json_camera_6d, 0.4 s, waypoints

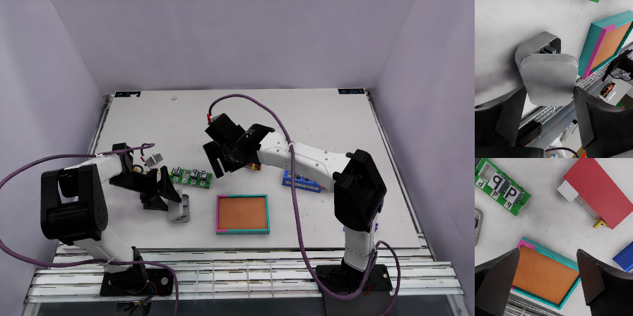R -23 21 877, -24 5 97, 88 -41 24, 74. L -209 140 911, 68 34 65, 72 -48 -50, 63. Camera 881, -2 -56 -83
{"right": {"position": [-0.023, 0.021, 0.877], "rotation": [-0.409, -0.911, -0.055, 0.879, -0.410, 0.244], "gripper": 0.074}, "left": {"position": [-0.209, 0.140, 0.911], "rotation": [-0.146, -0.808, 0.570, 0.718, -0.484, -0.501], "gripper": 0.063}}

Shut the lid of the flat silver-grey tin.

{"right": {"position": [-0.015, 0.022, 0.869], "rotation": [-0.418, -0.907, -0.046, 0.873, -0.415, 0.258], "gripper": 0.074}, "left": {"position": [-0.206, 0.147, 0.927], "rotation": [-0.186, -0.803, 0.567, 0.915, -0.352, -0.197], "gripper": 0.057}}
